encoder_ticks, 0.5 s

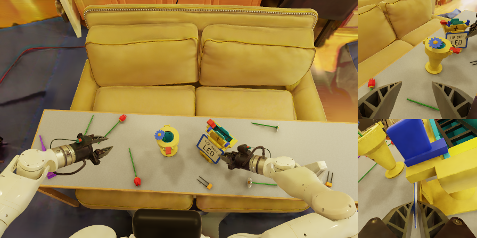R joints 17 -23 -68 -90 100 -9 40, 424 -208 289, 39 77 -52, 65 -62 -44, 2. L joints 53 23 -33 -113 -76 2 -42, 397 279 468, 52 -63 -57, -78 -63 0, 43. Camera 12 -34 1450, 46 2 -89, 4 -100 -1
2244,1781,1278,1026,3187,1946,2504,2,2648,2306,1673,765,1181,2069,1575,43

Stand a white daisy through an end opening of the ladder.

2263,1797,1271,1027,3178,1963,2516,15,2648,2306,1673,765,1181,2069,1575,44
